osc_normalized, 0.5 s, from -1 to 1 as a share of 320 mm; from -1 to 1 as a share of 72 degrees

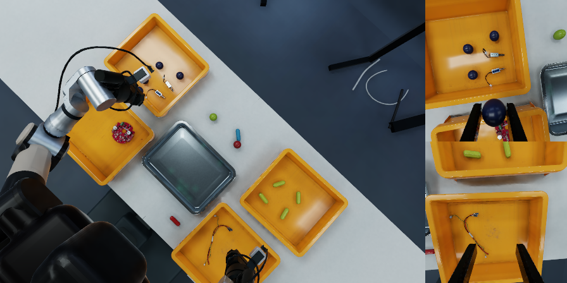R 212 -366 175, 17 -6 -98, -5 -100 5, 55. L 390 344 167, 33 -6 -94, -18 -98 0, 33. Camera 410 -26 1190, 4 4 -100, 70 -72 0

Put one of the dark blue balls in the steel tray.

[0.286, 0.245, -0.114, 0.106, -0.079, 0.021, -1.00, -0.001, -0.001, -0.002, 0.000, 0.000, 0.000, 0.19]
